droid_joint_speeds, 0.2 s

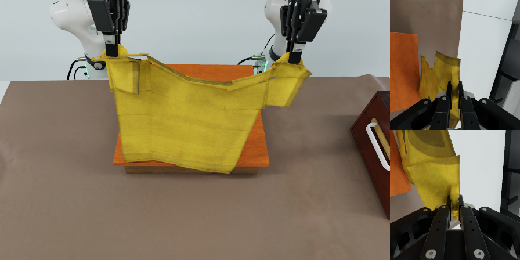R joints 21 3 6 -73 -19 104 -52, 613 -168 529, 54 -7 -84, 83 -15 54, 12. L joints -16 5 -15 -70 11 103 -120, 621 164 513, 48 -6 -88, 88 8 47, 12. Camera 1051 -40 870, -59 3 -80, 4 100 1

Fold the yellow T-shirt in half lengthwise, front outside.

[0.08, -0.38, 0.02, -0.46, 0.04, -0.02, 0.09, 1.00, 0.01, -0.36, 0.01, -0.40, -0.18, -0.12, 0.05, 1.00]
